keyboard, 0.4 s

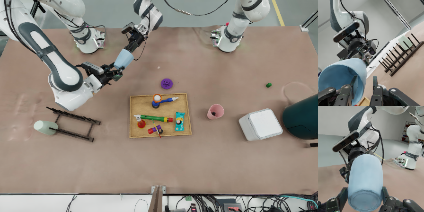R -235 700 491, 55 29 78, 83 -20 -51, 60. L -219 724 574, -47 1 -88, -65 67 35, 27. Camera 933, -2 94 34, 100 2 0

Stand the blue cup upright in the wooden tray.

R> x41 L> d1 w1 x27
